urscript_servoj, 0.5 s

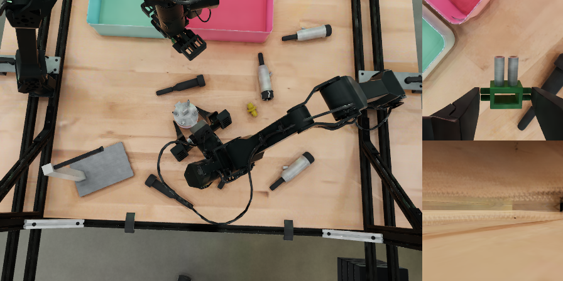R joints 28 141 86 -1 69 53, -77 54 27, 74 61 -28, -63 77 -1, 64. L joints 16 116 98 -72 -1 -28, 100 85 110, 1 0 -100, -72 -69 0, 39. Camera -309 -16 884, 20 0 -98, 4 -100 0
servoj([0.4826, 2.4552, 1.5083, -0.0116, 1.2021, 0.9290]) # right
rq_move(51) # right
servoj([0.2836, 2.0215, 1.7176, -1.2572, -0.0185, -0.4902]) # left
rq_move(131) # left

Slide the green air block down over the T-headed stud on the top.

rq_move(183) # right
servoj([0.0830, 2.0382, 1.7430, -1.2594, -0.0266, 0.0339]) # left
rq_move(255) # left
